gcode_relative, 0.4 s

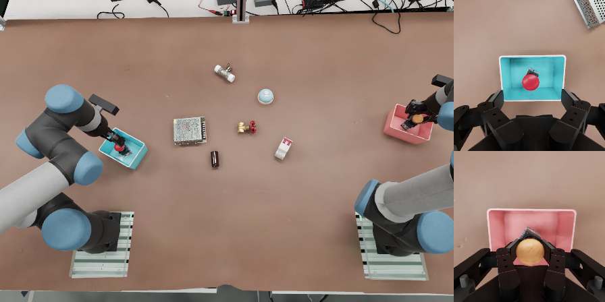R 411 -643 99, 1 0 -100, -40 -92 0, 32. L 313 471 158, 0 0 -100, -48 -88 -1, 85. Camera -28 33 1042, 31 3 -95, 1 -100 -3

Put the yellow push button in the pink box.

T1 G91 G1 X0.1 Y0.0 Z-8.1 A0.0 B0.0 C0.0 S0.0
T2 G91 G1 X0.0 Y0.0 Z0.0 A0.0 B0.0 C0.0 S84.8
